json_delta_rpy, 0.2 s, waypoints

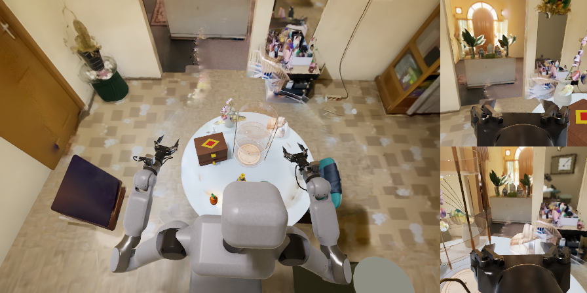R 539 -318 228, 92 28 -29, 29 -96 -1, 88. L 544 341 243, 94 -23 -24, -24 -97 2, 88. Camera -93 43 1331, 48 2 -88, 5 -100 0

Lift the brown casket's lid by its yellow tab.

{"left": {"position": {"x": -4.2, "y": -9.0, "z": 12.8}, "rotation": {"roll": 5.5, "pitch": -0.7, "yaw": 1.2}, "grip": 0.55}}
